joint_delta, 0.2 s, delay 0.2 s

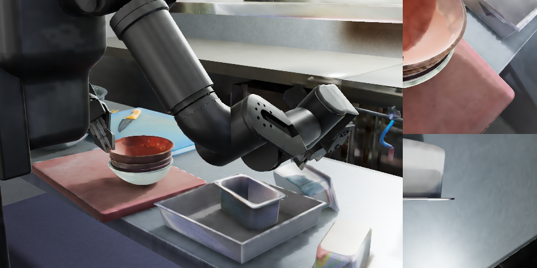R joints -15 -34 14 -85 15 12 57, 536 -262 115, 48 52 -71, 87 -36 33, 42. L joints 24 55 -8 -124 -27 -24 -58, 235 161 125, 3 -61 -79, -66 58 -48, 8. Camera -495 -894 533, 69 67 -29, 70 -72 0

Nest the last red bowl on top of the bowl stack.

R498502502504500499499495 L500500500500500500500492
